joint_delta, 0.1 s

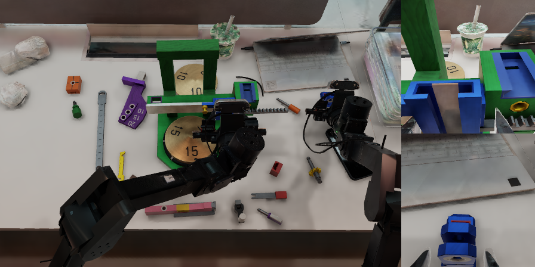R joints -4 135 84 22 -4 -2, 615 -335 29, 86 1 -51, 2 -100 0, 42. L joints -49 126 87 16 -55 -19, 468 -28 156, 95 13 -27, 14 -99 1, 55. Camera 17 -5 862, 48 4 -88, 11 -99 1

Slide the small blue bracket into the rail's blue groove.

R502521528490503505499 L500500500499501500499
